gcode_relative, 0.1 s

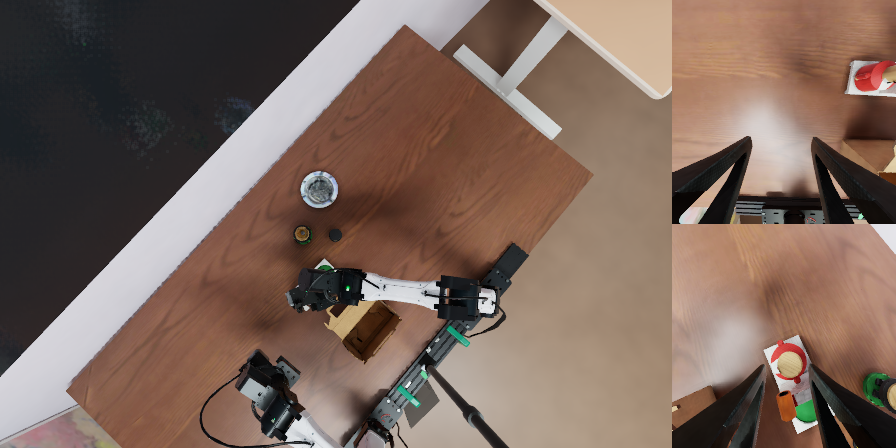R 401 87 115, 25 51 -82, 90 -44 0, 45. L 328 283 183, 24 0 -97, -1 -100 -1, 60. Camera 358 -5 1345, 10 -9 -99, -75 -66 -1

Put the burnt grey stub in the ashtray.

T1 G91 G1 X7.6 Y-10.2 Z2.0 A-0.2 B0.5 C-3.2 S44.6
T2 G91 G1 X0.0 Y0.0 Z0.0 A0.0 B0.0 C0.0 S59.8
